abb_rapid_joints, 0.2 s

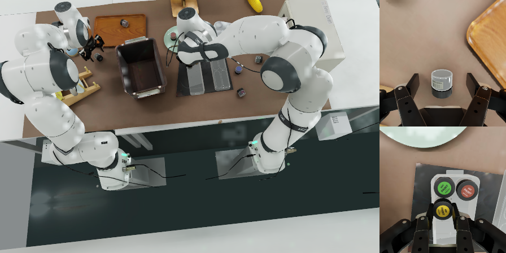R joints 30 13 9 -119 -4 131 41, 443 -47 51, -1 0 -100, 3 -100 0, 34. L joints -1 13 1 -122 -1 138 -41, 569 460 22, 1 0 -100, 71 -70 0, 77. Camera -209 7 1086, 28 -2 -96, -10 -99 -1
T_ROB_R: MoveAbsJ [29.7,12.8,9.0,-118.8,-3.9,130.7,41.0], vmax, fine, tool0;
T_ROB_R: g_MoveTo 33.7;
T_ROB_L: MoveAbsJ [-1.1,13.4,1.2,-122.4,-0.6,137.5,-40.8], vmax, fine, tool0;
T_ROB_L: g_MoveTo 76.8;

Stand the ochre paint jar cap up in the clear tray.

T_ROB_R: MoveAbsJ [29.7,12.1,9.0,-119.6,-3.8,130.9,40.9], vmax, fine, tool0;
T_ROB_R: g_MoveTo 0.0;
T_ROB_L: MoveAbsJ [-1.0,13.3,1.2,-122.3,-0.7,137.0,-40.8], vmax, fine, tool0;
T_ROB_L: g_MoveTo 76.6;
